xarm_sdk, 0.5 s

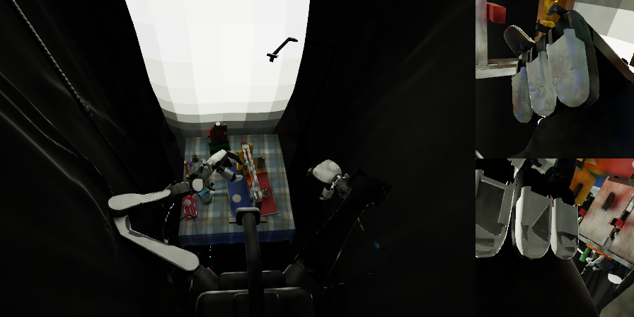R 362 -324 124, -6 46 -89, -94 -33 -11, 85, tips 37 131 72, 41 20 87, 26 79 3, 39 82 -12, 57 74 -22. L 432 5 145, -14 -97 -20, 98 -11 -14, 60, tips 20 -115 83, 22 -34 89, 19 -76 14, 35 -76 4, 52 -75 -7. Camera -126 46 1162, 52 -3 -85, -4 -100 1
right.set_servo_cartesian([361.6, -324.1, 124.0, -173.0, 26.7, -67.5])
right.set_gripper_position(773)
right.move_thumb(37.0, 130.8, 72.0)
right.move_index(41.1, 19.6, 87.2)
right.move_middle(25.8, 79.4, 3.4)
right.move_ring(39.1, 81.9, -12.1)
right.move_little(56.7, 73.7, -21.6)
left.set_servo_cartesian([432.3, 4.8, 145.1, -145.7, 75.7, 117.1])
left.set_gripper_position(539)
left.move_thumb(20.1, -115.2, 82.8)
left.move_index(22.3, -33.8, 89.4)
left.move_middle(18.8, -76.1, 14.4)
left.move_ring(35.1, -75.5, 3.5)
left.move_little(51.8, -74.9, -6.9)

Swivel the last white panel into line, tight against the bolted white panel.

right.set_servo_cartesian([361.7, -323.9, 124.0, -172.9, 26.7, -67.5])
right.set_gripper_position(806)
right.move_thumb(37.0, 130.2, 72.1)
right.move_index(41.2, 19.8, 87.2)
right.move_little(56.6, 73.6, -21.6)
left.set_servo_cartesian([428.0, -13.1, 143.9, -145.8, 75.6, 117.0])
left.set_gripper_position(595)
